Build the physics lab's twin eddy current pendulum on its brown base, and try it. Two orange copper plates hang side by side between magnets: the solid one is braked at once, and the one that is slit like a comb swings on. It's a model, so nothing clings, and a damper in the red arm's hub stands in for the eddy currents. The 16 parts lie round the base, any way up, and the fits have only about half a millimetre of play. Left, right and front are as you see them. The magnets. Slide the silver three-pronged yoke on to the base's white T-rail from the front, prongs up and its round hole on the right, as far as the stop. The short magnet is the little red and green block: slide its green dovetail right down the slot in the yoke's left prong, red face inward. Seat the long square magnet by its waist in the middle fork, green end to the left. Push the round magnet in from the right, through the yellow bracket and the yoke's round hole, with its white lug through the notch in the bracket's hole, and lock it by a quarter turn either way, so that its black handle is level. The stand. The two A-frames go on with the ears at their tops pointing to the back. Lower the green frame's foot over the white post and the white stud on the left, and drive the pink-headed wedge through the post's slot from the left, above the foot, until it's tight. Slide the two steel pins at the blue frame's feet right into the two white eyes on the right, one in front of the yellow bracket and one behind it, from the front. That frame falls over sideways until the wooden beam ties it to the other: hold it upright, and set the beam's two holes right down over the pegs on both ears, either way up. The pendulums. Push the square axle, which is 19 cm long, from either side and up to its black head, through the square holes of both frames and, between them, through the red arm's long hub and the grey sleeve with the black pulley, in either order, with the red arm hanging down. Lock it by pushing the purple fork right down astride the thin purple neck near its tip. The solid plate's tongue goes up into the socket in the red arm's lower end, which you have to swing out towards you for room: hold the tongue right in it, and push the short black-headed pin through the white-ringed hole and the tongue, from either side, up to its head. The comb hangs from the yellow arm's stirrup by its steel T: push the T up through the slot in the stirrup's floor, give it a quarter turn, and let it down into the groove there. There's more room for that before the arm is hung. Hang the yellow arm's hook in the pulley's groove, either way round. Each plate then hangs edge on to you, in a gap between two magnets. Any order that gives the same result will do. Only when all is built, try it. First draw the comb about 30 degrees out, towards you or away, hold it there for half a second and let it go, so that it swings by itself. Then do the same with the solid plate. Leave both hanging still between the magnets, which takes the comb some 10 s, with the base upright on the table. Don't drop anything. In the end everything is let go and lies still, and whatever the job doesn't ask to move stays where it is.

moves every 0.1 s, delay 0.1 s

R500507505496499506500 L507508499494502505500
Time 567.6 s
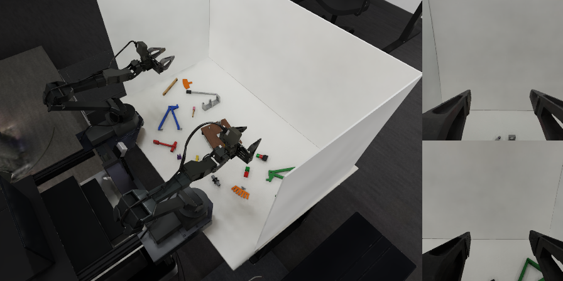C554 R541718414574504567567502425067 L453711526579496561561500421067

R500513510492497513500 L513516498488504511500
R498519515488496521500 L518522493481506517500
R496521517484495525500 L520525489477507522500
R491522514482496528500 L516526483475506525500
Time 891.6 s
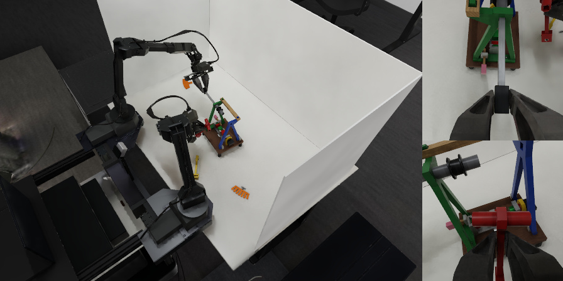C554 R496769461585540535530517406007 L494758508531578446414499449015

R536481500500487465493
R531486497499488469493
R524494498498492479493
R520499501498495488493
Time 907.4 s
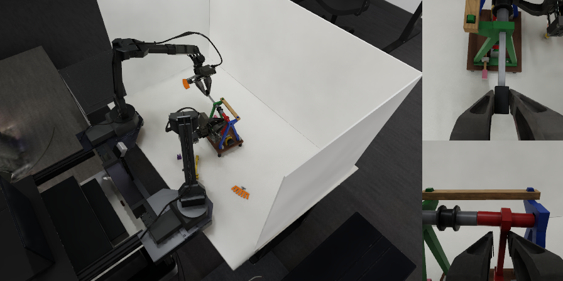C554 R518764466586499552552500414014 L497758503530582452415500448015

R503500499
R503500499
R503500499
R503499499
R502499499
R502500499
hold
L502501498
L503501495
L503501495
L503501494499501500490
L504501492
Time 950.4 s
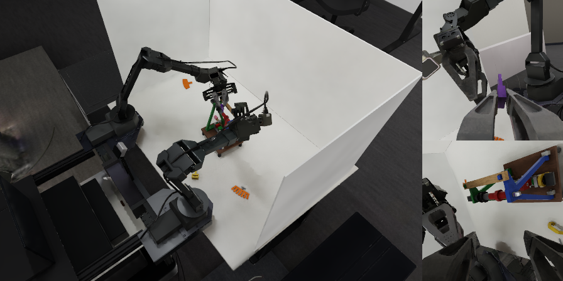C554 R524734443475567570515574435054 L512724452508487401405530488008

R507519497515476488500
R507520497516476487500
R507520497518477487500
R507520497519478487500
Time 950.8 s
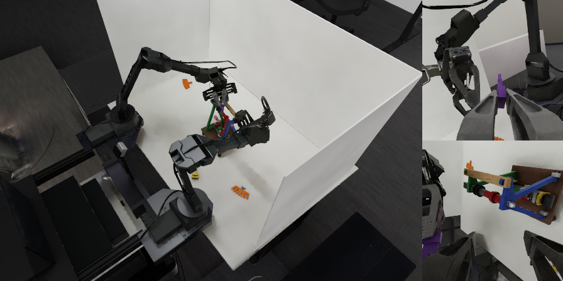C554 R528741442464559572547578460054 L512724452508487401405530488008

R507521496520479487500
R507523495522480487500
R507523495523480487500
R506523494524481488500
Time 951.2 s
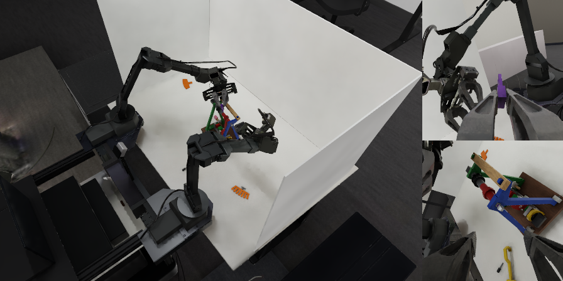C554 R531749440453548574568573496054 L512724452508487401405530488008

R505522494524482489500
R503517495522486491500
R502513495519489494500
R500505498511494497500 L500502498506500498493
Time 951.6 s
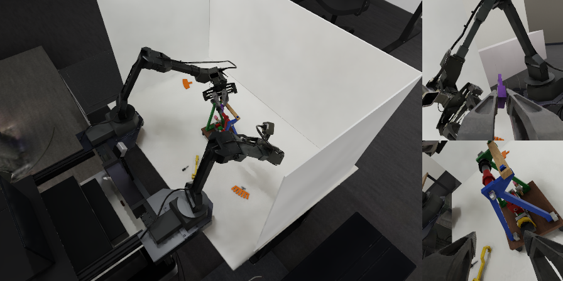C554 R533758438443535574575559530054 L512724452508487401405530488008

R500499499505498500500 L501504495512501496493
R499496500 L502506495521502492493
R499496501 L503507496527503489493
R499496501 L504509499532504487493
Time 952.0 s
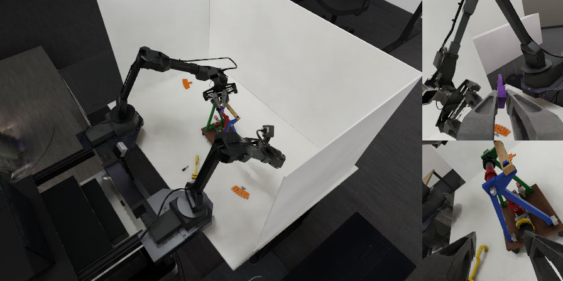C554 R533760438440532574574557536054 L512726450506503400407535495008

R499496500 L505510503534504486493
R499496500 L506509504535505486493
R498497500 L506509505535506486493
R499498500 L507508505535506486493
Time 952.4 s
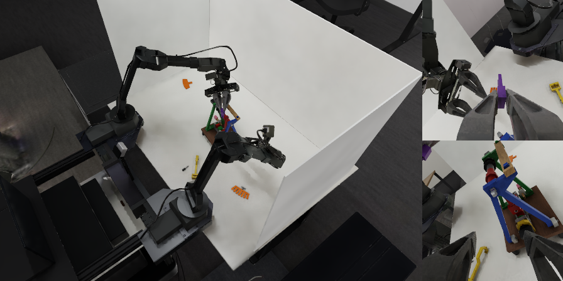C554 R534759438440530574574556537054 L513730451504542409413546518008

L508507504534507486493
L509506503534507487493
L509506502534508487493
L510507503535508487493
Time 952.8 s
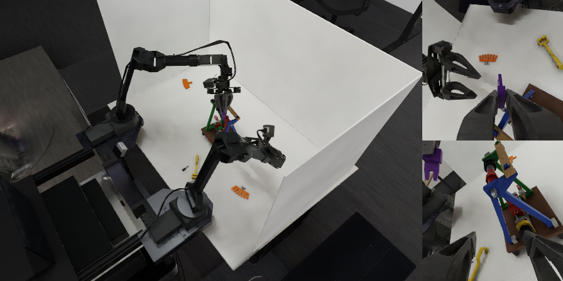C554 R533759438440530574574556537054 L515734451504574433424546546008

L511507503535508488493
L513508504535508488493
L514509505534508488493
L516513507534509489493
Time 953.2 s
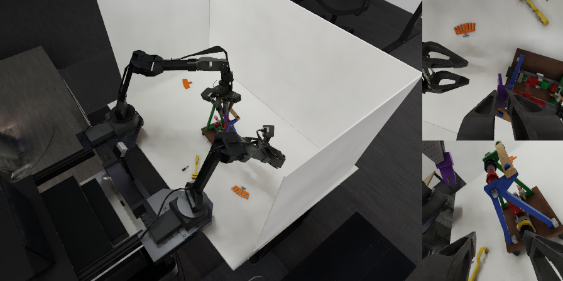C554 R533759438440530574574556537054 L517738452510594468436530570008

L518515508534509490493
L517517505530508492493
L517516503526507493493
L513517503517505496493
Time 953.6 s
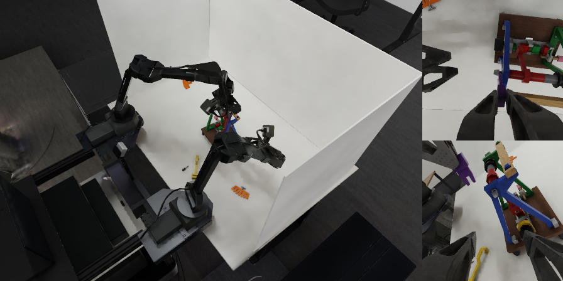C554 R533759438440530574574556537054 L521741453519598503447508584008

L509519503510502497493
L506516504505500499493
L504512505503500500493
L503508504
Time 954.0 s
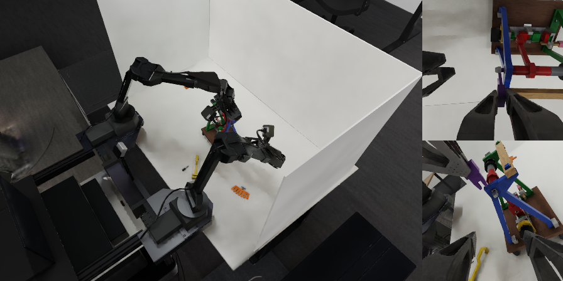C554 R533759438440530574574556537054 L523744453523596513450500587008

L503508503
L503508503
L503508503
L503505503
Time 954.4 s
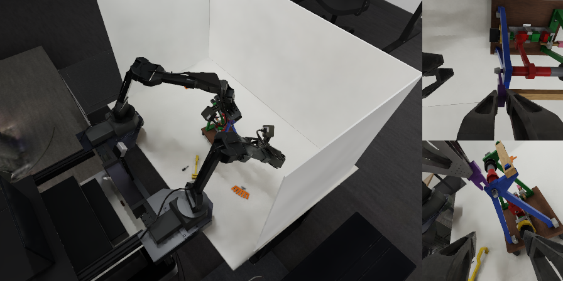C554 R533759438440530574574556537054 L523745453523596513450500587008

L501503502
L501501502
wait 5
L500501502
L500502503500499499493
L500503505
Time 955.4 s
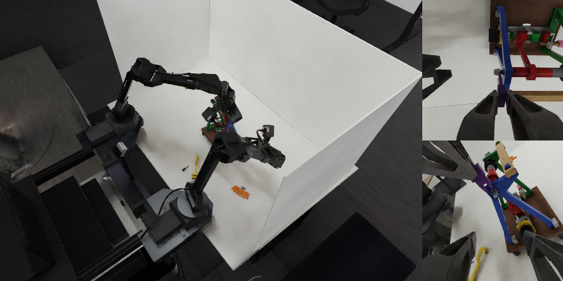C554 R533759438440530574574556537054 L524747454522596514450499587008

L500502504
L499501504500499499493
L499501505
L499500503
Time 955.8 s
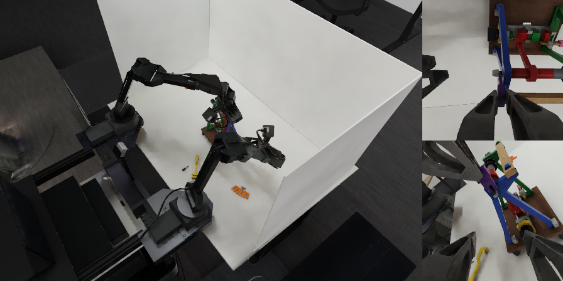C554 R533759438440530574574556537054 L524749455523596514450499587008

L499498503
L498498503
L498498503
L498498503
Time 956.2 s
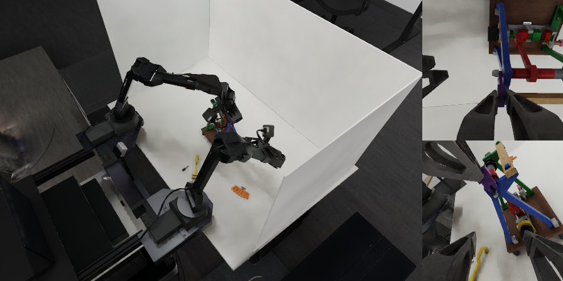C554 R533759438440530574574556537054 L524749455523596514450499587008

L499497502
L499498502
L499498501
L499498499
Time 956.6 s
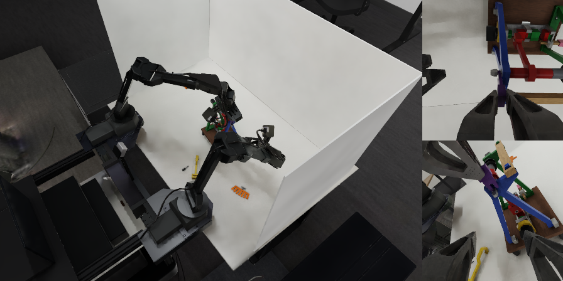C554 R533759438440530574574556537054 L524749456523596515449499586008

L499498499
L500498499
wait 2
L499499498501501499493
L498499497
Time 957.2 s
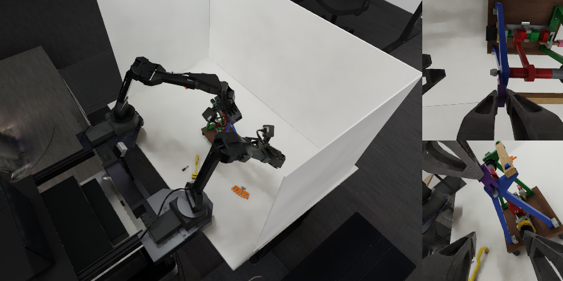C554 R533759438440530574574556537054 L524749456523596515449499586008

L498499497
L499499498
L499500498
hold
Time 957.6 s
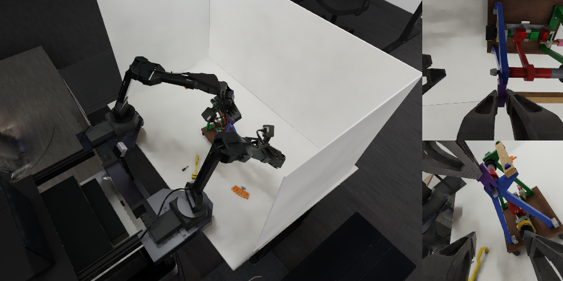C554 R533759438440530574574556537054 L524748456524596515450499586008

hold
hold
hold
L499500499499501501493
L499501498
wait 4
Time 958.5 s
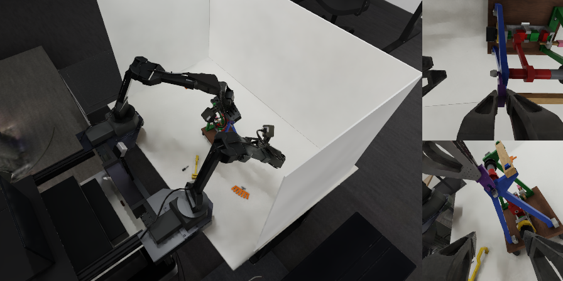C554 R533759438440530574574556537054 L523748455524596515450499587008

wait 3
L501501499
L501502499
L501504500
L501505500
L501506500
L500507500
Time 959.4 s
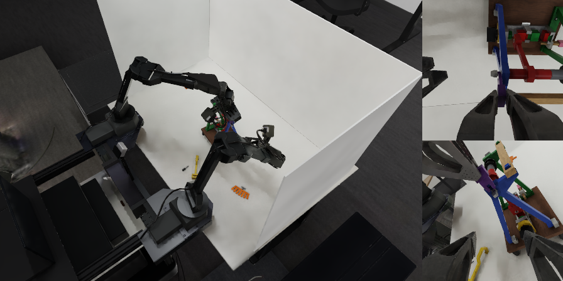C554 R533759438440530574574556537054 L524748455524596514450499587008

L499508501
L499507501
L499507500
L499505500
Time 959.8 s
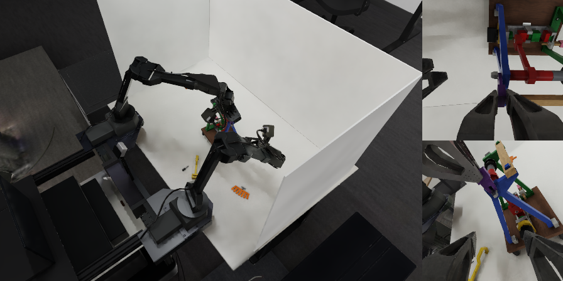C554 R533759438440530574574556537054 L524749455524596514451500587008

L499504500
L500504501
L500504501
L499504500
L500504500
L500504501
L500503501
hold
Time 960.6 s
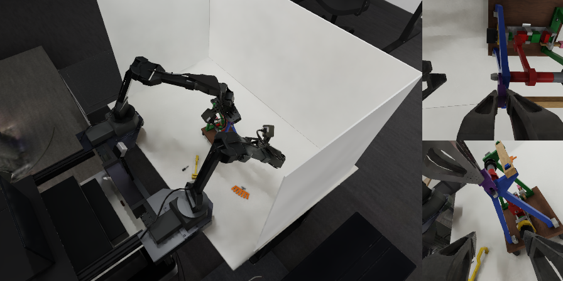C554 R533759438440530574574556537054 L524750455524596514451499587008

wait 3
L500502500
L501505500
L501507500
L500507500
L500504500
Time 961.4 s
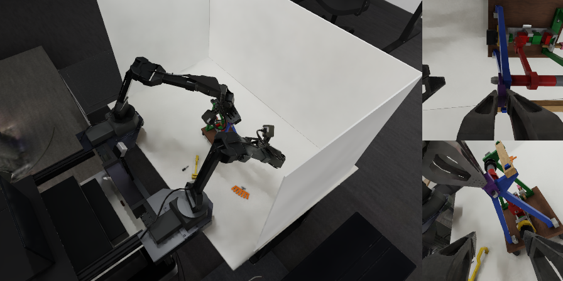C554 R533759438440530574574556537054 L524752455523596514451499587008

hold
L500501502
L500501502
L500501502
L500501501
hold
L500501502
hold
L500501501501500500514
L500501501501500500510
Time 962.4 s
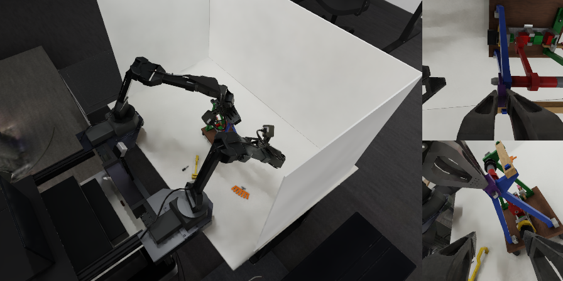C554 R533759438440530574574556537054 L524752455524596515451499587008

L500500500500499500507
L501498499
L501498499
L501498499
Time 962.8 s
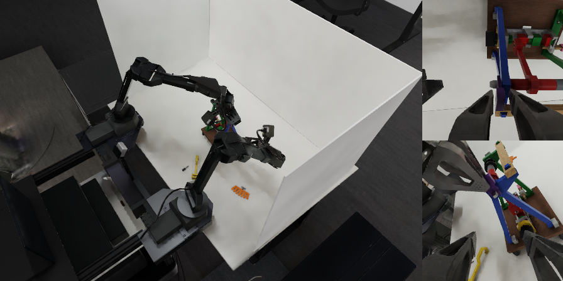C554 R533759438440530574574556537054 L523753455523596515450498587016

L501498499
L501498499
L501497499
L501498499
L501498499
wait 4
L498493499
L497487498
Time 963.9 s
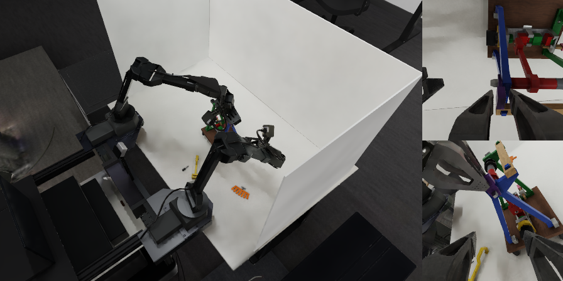C554 R533759438440530574574556537054 L524753455523596515450499586016

L494474497
L491463495
R492514500491501500471 L490458503498498498532
R485527500482502500471 L489459512496496497532
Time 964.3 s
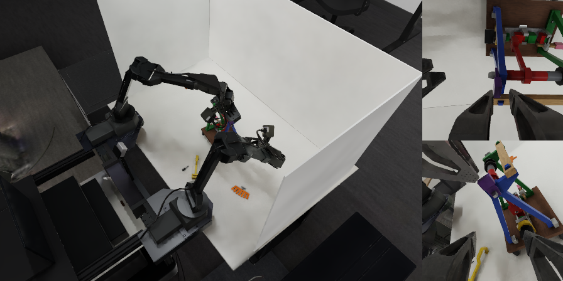C554 R533759438441531574574557536049 L522747455522596515449498586022

R474541497472504499482 L486462530494491498520
R466548495466504497500 L484463546493487499500
R462548488464504493500 L481476560494484502500
R461546482463504491500 L478491565496483505500
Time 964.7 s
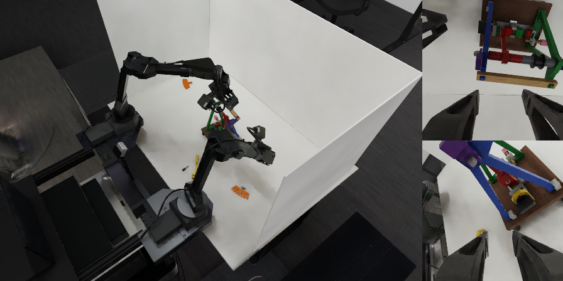C554 R525773436446556563577563510026 L518734465523597512440504580048

R461538475465504486500 L477507565497483508500
R461531471466503483500 L477517561498483509500
R464520472472502480500 L477527558498484510500
R466512474477500479500 L477532556497484511500
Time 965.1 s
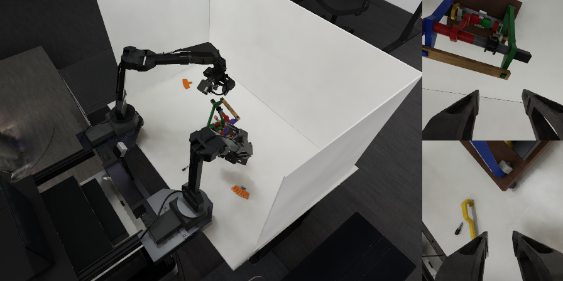C554 R512785427461585535585548478026 L511737487512599512425501566048

R471505478482499480500 L477535554497485511500
R473502480485497482500 L476540554496485511500
R479501483487498482500 L475544551495485511500
R484501485488498481500 L474545551494484511500
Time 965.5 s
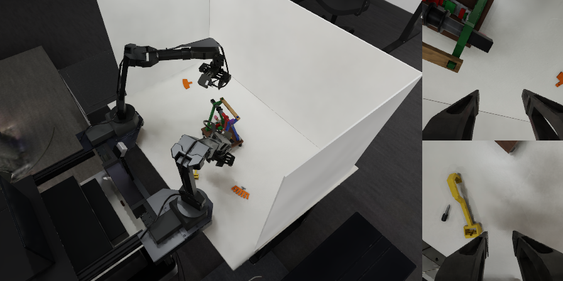C554 R502786420483597515592521468026 L504748506499600510414494551048

R491502490489499480500 L472544550494484510500
R496503494490499479500 L471543549494484509500
R502503501493500478500 L469542549494483506500
R504504506496501477500 L468541549493483505500
